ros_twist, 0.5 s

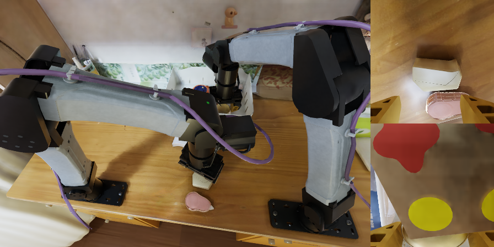R 325 -78 49, -1 0 -100, 12 -99 0, 54. L 76 -17 72, 0 2 -100, -41 -91 -2, 50. Camera -103 -35 543, 57 14 -81, 13 -99 -8

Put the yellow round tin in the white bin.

right_twist: {linear: {x: 0.000, y: 0.000, z: 0.000}, angular: {x: 0.00, y: 0.00, z: 0.00}}
right_gripper: {position: 0.067}
left_twist: {linear: {x: 0.001, y: -0.001, z: 0.000}, angular: {x: 0.00, y: 0.00, z: 0.00}}
left_gripper: {position: 0.087}
